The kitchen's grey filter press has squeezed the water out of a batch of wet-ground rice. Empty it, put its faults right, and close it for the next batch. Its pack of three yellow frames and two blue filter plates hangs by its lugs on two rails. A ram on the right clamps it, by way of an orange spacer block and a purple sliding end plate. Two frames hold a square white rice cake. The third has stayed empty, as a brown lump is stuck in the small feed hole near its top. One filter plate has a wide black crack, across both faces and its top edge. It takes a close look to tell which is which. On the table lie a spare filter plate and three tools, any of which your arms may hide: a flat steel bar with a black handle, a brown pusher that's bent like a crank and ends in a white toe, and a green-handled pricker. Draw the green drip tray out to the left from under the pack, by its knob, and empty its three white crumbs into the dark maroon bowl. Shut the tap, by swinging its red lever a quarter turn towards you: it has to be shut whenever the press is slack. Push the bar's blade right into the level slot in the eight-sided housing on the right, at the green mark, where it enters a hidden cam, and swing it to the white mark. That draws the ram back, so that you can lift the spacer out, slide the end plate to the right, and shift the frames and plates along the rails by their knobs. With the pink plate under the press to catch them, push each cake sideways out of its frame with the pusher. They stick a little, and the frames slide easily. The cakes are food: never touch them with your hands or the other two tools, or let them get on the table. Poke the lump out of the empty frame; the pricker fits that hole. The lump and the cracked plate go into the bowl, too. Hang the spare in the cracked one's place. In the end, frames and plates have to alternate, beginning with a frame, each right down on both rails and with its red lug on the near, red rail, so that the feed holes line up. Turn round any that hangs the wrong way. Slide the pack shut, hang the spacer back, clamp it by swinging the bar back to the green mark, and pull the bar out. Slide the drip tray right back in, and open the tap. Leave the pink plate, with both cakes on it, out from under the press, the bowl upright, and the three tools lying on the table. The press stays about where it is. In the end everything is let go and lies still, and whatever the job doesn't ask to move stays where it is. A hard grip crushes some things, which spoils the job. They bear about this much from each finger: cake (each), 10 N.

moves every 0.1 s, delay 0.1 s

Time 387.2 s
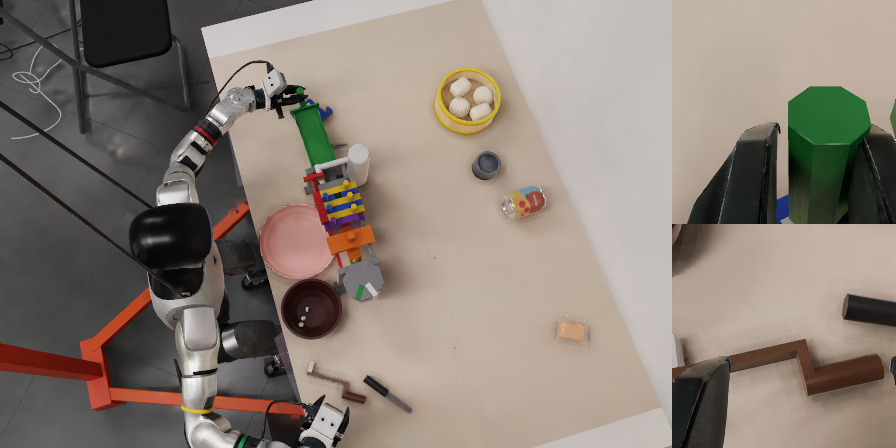C572 R499819255536564568588501453050e438793239 L479829445591528530531501405018e410815393

L503500495
L503500495
L502499496
L501498498
L501498499
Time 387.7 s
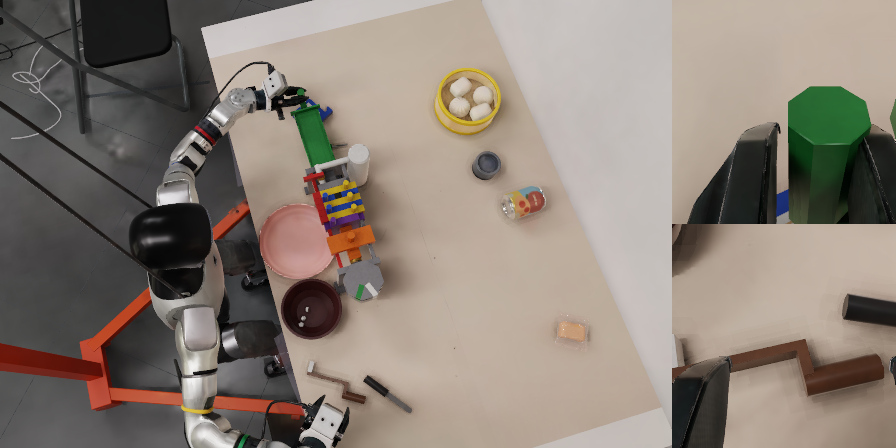C572 R499819255536564568588501453050e438793239 L480829444591528529530501405018e410815393

hold
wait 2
L500499498
L501499496
L502499493
L502501493
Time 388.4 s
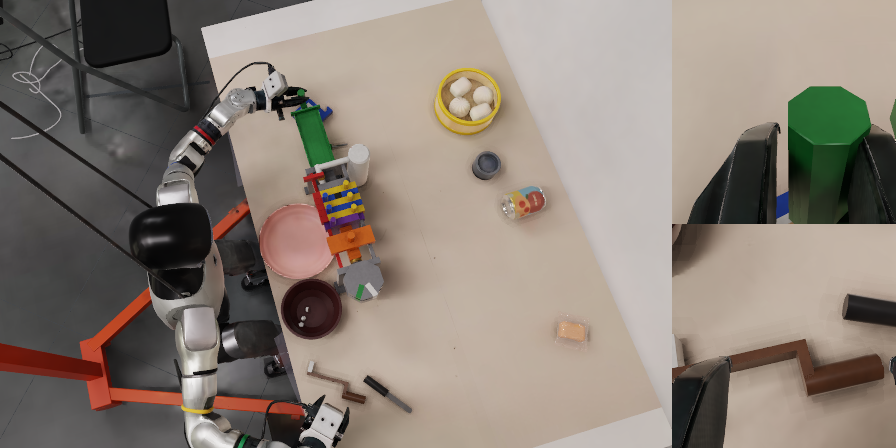C572 R499819255536564568588501453050e438793239 L480829442592528529529502404018e409815393

L501502493
L502501493
L502501493
L502501493
L502502493
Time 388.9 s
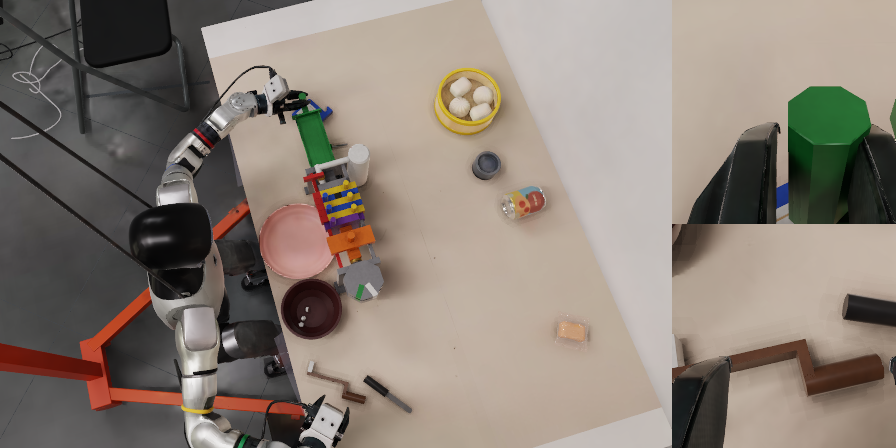C572 R499819255536564568588501453050e438793239 L481829440592528529529502404018e408816392

L502502493
L502502493
L501502492
L502502492
L502502492
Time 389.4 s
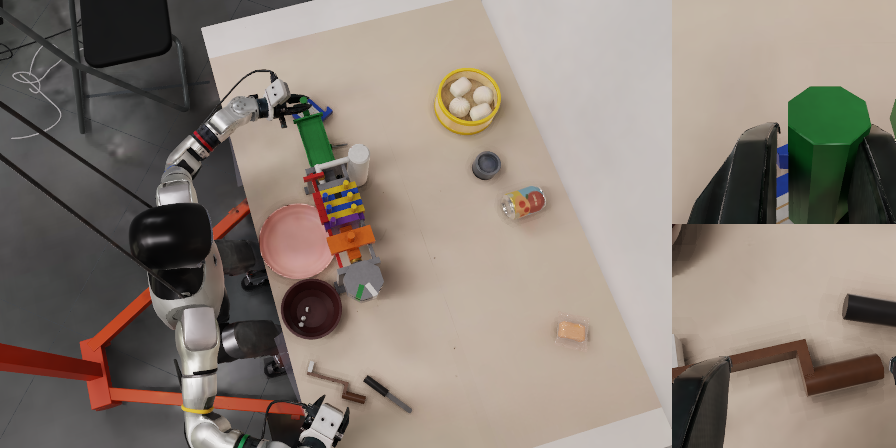C572 R499819255536564568588501453050e438793239 L482829437592528529529502404018e407817391

L501502495
L500502498
L500502499
L499502500
L499502500
L499502500
hold
L501502496
L502502492499501500490
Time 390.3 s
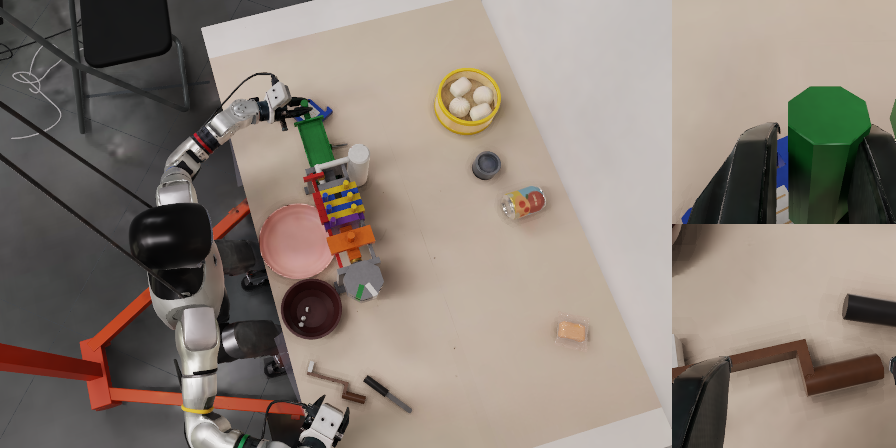C572 R499819255536564568588501453050e438793239 L482829435592528529530501404018e407818390

L504501487
L505502485
L505502484
L505503485
L504503487
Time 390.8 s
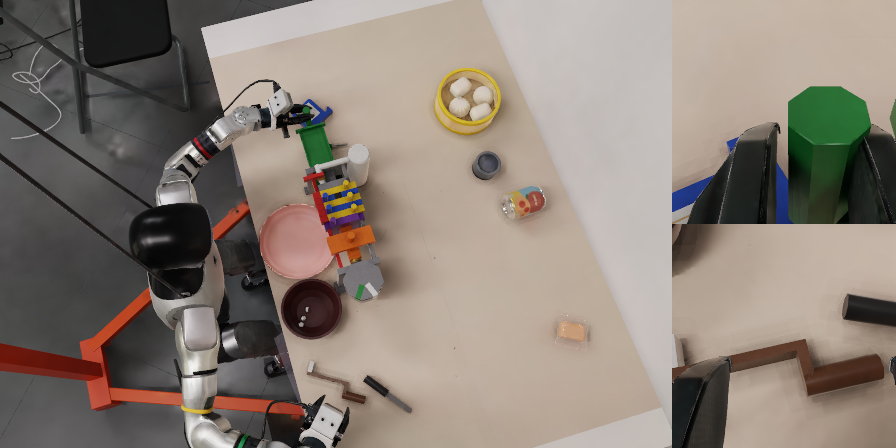C572 R499819255536564568588501453050e438793239 L484830430592528528529501404018e406820388

L504505489
L502505493
L501504496
L500504498
L500504499
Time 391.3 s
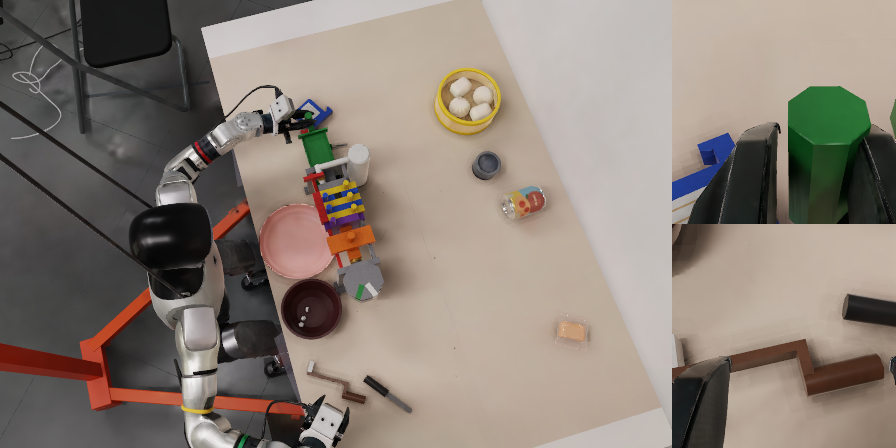C572 R499819255536564568588501453050e438793239 L485830427592527528529500404018e405821387

L499504499
L499504499
L500503499
L500503499
L499503499
L499503499
L499503499
L499503500
L499502500
hold
L499502501500499501517
L500502500500500501517
L500499500500500500514
L502492502
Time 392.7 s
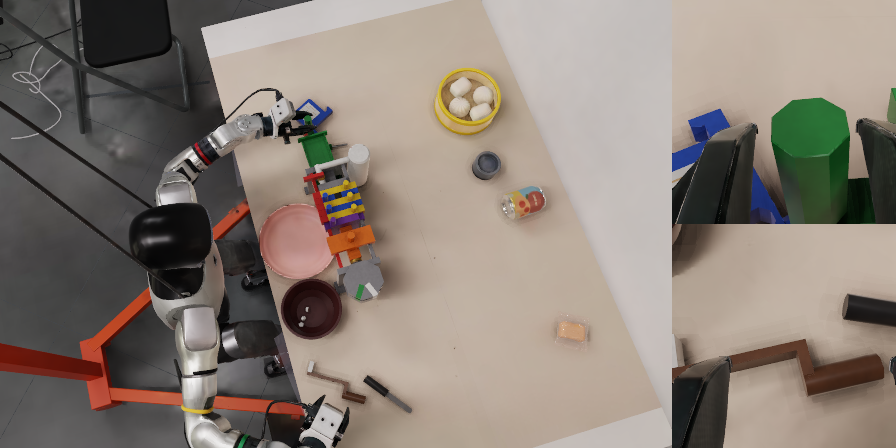C572 R499819255536564568588501453050e438793239 L484833426591530527529500404033e405821387

L502492502
L501493502
L501495502
L489491497
L477488493
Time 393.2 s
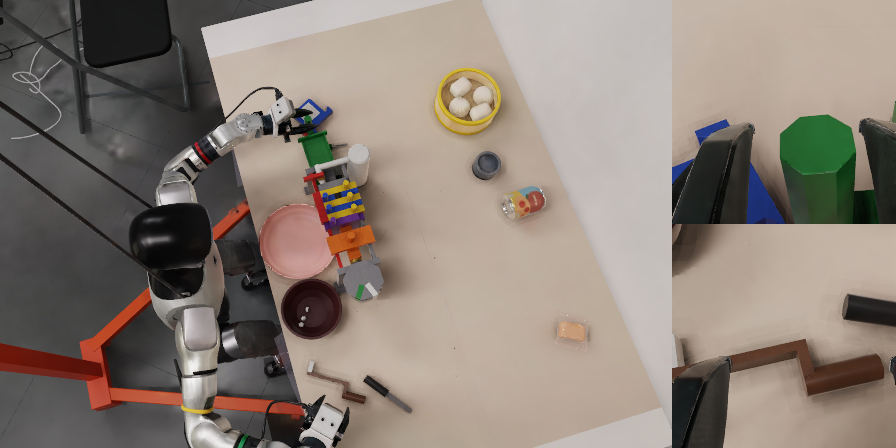C572 R499819255536564568588501453050e438793239 L484831427592529528529502404033e402820386

L469484477500508500500
L468484464499515501500
L472489447499525503500
L477490438500532503500
L481496433501536504500
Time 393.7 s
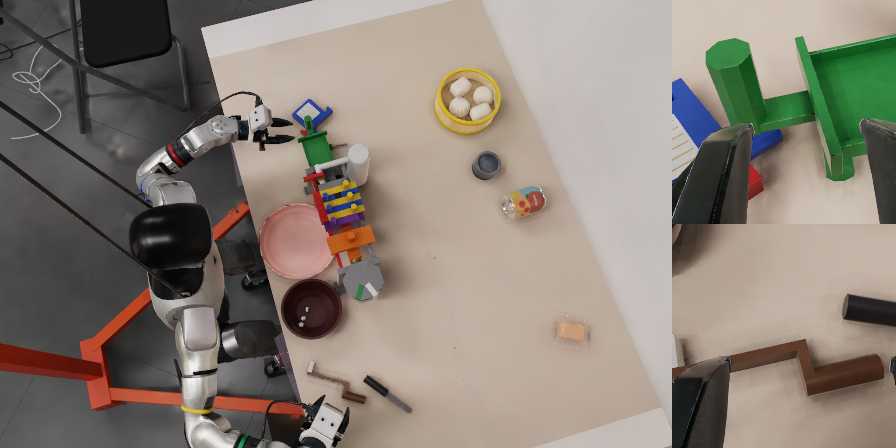C572 R499819255536564568588501453050e438793239 L470827411594533504504502400033e389815383

L483500431501536504500
L485504430502536504500
L486508428503537505500
L484510429503536507500
L482509428503536509500
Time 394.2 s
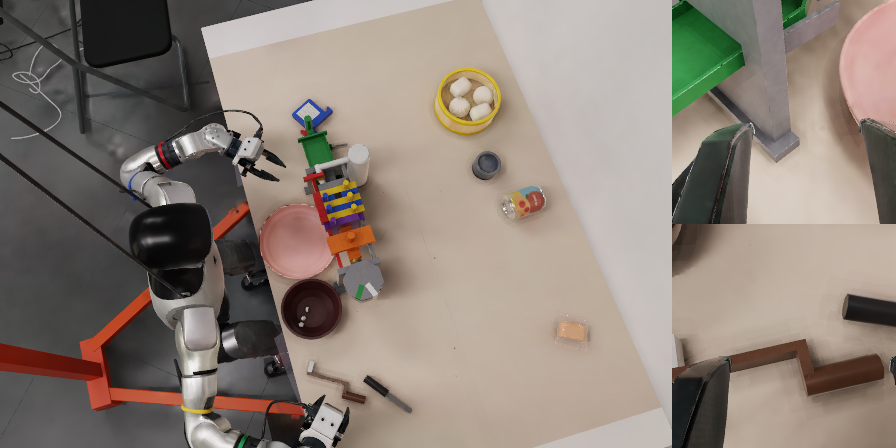C572 R499819255536564568588501453050e438793239 L464827381581539456450506414033e385810384

L480512429503536510500
L478516431503535510500
L477524435503535510500
L477529437503535509500
L481528451503528508500
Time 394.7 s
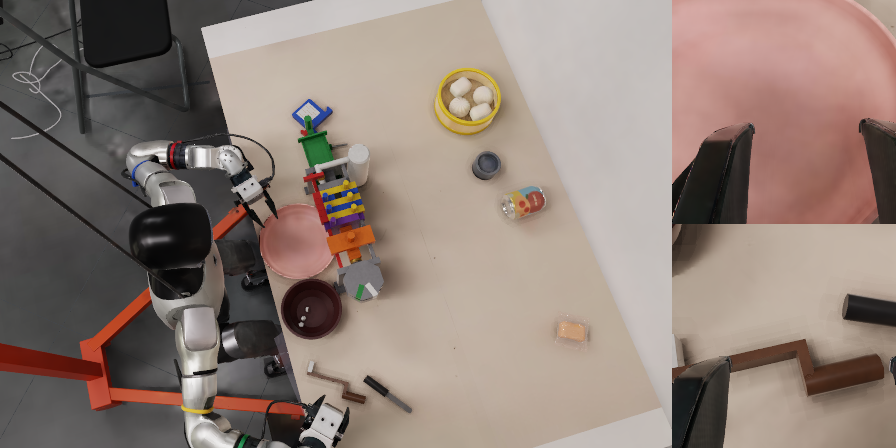C572 R499819255536564568588501453050e438793239 L458832352542550424411505454033e390808390

L482525462503521507500
L486518479501511506500
L491511490500504504500
L495506497499501504500
L497504499
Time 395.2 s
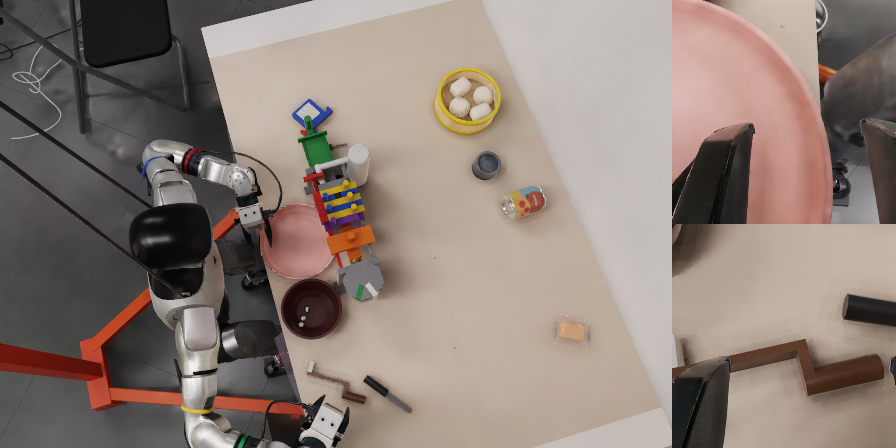C572 R499819255536564568588501453050e438793239 L454837343525554420404502472033e398810393

L498503499
L497503499
L498502499
hold
hold
